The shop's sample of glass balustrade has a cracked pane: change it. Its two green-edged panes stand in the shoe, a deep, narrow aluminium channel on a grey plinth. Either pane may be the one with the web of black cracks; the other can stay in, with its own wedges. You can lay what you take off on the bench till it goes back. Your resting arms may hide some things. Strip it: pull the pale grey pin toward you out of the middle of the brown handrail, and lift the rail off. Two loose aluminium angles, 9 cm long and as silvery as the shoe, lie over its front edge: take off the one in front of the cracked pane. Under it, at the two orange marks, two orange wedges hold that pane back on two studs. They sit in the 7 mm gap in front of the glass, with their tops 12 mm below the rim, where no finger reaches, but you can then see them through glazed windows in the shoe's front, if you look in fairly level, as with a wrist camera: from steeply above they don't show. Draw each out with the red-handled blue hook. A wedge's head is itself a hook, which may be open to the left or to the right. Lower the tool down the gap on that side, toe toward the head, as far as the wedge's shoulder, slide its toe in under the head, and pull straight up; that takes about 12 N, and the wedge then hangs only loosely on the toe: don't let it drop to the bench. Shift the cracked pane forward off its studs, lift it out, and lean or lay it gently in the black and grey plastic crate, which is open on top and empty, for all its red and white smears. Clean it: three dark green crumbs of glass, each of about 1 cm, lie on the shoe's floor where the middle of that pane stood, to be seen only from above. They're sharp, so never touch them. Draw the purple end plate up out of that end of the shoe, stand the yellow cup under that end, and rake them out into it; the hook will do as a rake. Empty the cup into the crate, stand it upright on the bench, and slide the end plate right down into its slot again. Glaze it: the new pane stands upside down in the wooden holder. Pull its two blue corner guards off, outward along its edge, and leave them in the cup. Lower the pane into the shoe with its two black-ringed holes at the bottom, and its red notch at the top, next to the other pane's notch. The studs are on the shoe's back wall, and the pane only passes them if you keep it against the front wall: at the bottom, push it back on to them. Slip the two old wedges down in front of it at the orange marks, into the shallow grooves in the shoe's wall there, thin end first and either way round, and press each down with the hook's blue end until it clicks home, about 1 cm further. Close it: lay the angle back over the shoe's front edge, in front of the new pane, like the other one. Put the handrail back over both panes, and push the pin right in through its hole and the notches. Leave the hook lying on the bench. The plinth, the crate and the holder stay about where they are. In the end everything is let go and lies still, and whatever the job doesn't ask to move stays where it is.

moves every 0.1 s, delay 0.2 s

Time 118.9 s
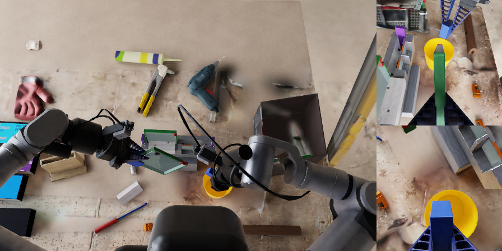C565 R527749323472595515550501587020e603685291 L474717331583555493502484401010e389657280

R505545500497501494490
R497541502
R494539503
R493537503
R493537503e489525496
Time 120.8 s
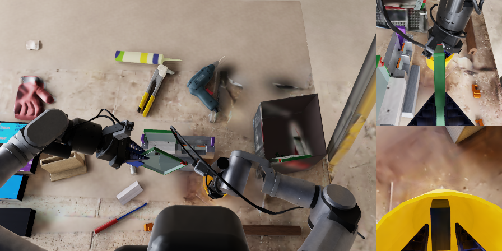C565 R526783325479597513551500586031e596701290 L474717331583555493502484401010e390657280

R509459498499503503515 L508496509484487492490
R511447497498505505515 L512495513479483490490
R509449504493512513507 L515495516478481489490
R505457508488518521500 L518493517477480488490
R508462515487522523500 L521493518477480488490
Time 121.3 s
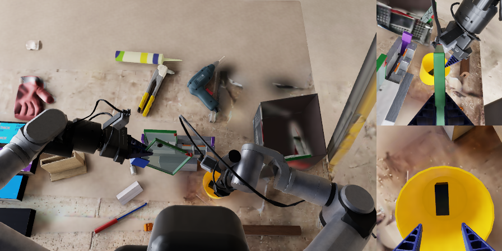C565 R529762322469595506557513581046e603694287 L478714336592540500521453414010e390660281

R506462514487522523500 L523493519478480488490
R505462514487523522500e514502479 L526491520479480487490
R503461515487523523500e511505479 L529489521479479487490
R501458515487523523500 L530487521479479487490
R502458516488523522500 L531486521479480487490
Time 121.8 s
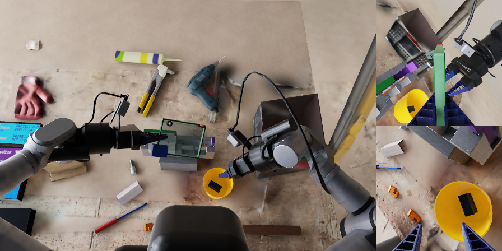C565 R529741328432574503567559546046e613691277 L490710348594522526532417454010e390665283

R499455517488523522500 L532485521478481487490
R498454517487523522500 L532483521478481487490
R496451519487522522500 L530481520477482488490
R493450519487522521500 L528480519477483487490
R491449522487521520500 L523480516480485488490
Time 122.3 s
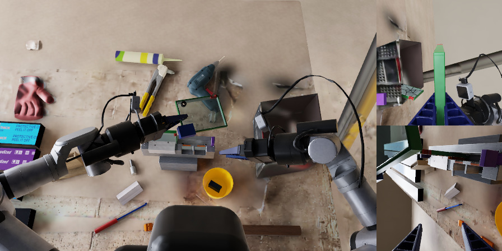C565 R527716337412543522544590501046e617691268 L505704362582519553520402505010e394675288

R490450522487519519500e502500495 L517481513482488490490
R492459523489516516500e500499501 L511485509488492493490e514510510
R493467521491512513500 L507488505493495495490
R496480514493508509500 L503494502497497498490
R498489508496505506500 L503494500
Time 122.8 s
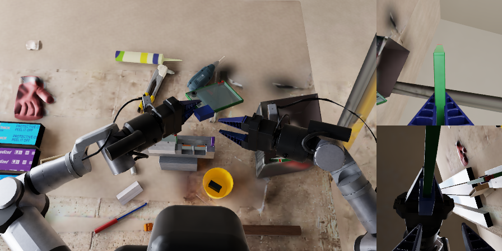C565 R523693350413521545507595468046e619691265 L512698368573525563501407537010e400688293

R499497503497503503500 L502496499
L502497499
L502497499
L502496500
L501496500
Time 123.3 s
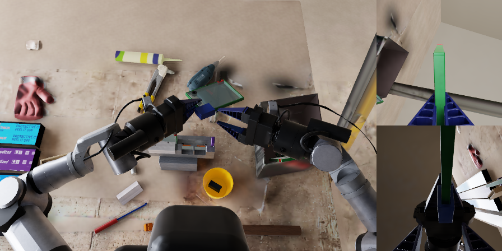C565 R522690353415518549500593464046e619689266 L512698368573525564500407537010e401688294

L501496500
L501496500
L501496500
L501496500
L501497500
L501498500
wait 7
R493502504
R487504508
R482504510
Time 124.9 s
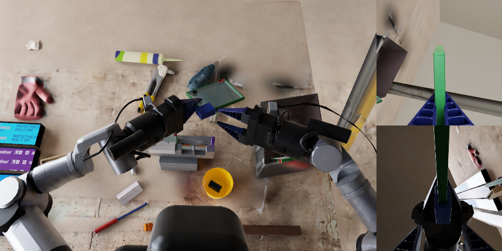C565 R521690353415519549501593464046e618689267 L512697368573525564500407536010e401688294

R480504511
R483503509
R487501508
R493500505499499501460
R498499502500499501460
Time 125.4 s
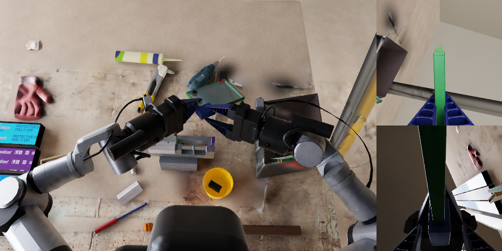C565 R512693357415519548501593464038e615690273 L512697368573525564500407536010e401688294

R500499501500500500470
R500500500500500500482
R500500500500500500482
R500500500500500500482
hold
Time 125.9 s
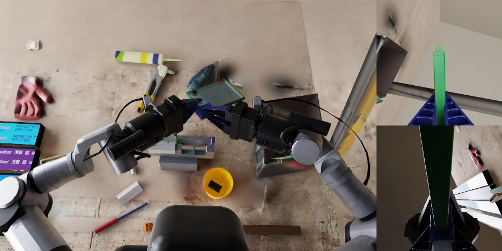C565 R512692358414519548500593464020e615690274 L512697368573525564500407536010e401689294

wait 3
R502499497
R504497493
R508495486
R512493480 L498501502
R514498475497500497490 L498501501
R516504473494500494490
R512526476487500487490
